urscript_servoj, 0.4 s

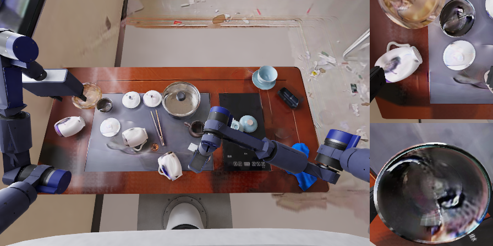R joints -50 86 24 -98 23 103 11, 277 -70 54, 1 0 -100, 85 -52 1, 72. L joints 38 89 -75 -94 -12 128 -18, 475 409 194, 0 0 -100, -1 -100 0, 82. Base. Head 0 72. Camera 177 1 780, 32 -1 -95, -2 -100 0
servoj([-0.8705, 1.5065, 0.4104, -1.7062, 0.3943, 1.7906, 0.1958]) # right
rq_move(30) # right
servoj([0.6571, 1.5564, -1.3169, -1.6484, -0.2019, 2.2309, -0.3168]) # left
rq_move(0) # left
set_base([0.000, 0.000, 0.0000])
set_head([-0.0005, 1.2559])

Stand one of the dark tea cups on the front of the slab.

servoj([-0.8805, 1.5040, 0.4050, -1.6790, 0.3837, 1.7543, 0.1870]) # right
rq_move(45) # right
set_base([0.000, 0.000, 0.0001])
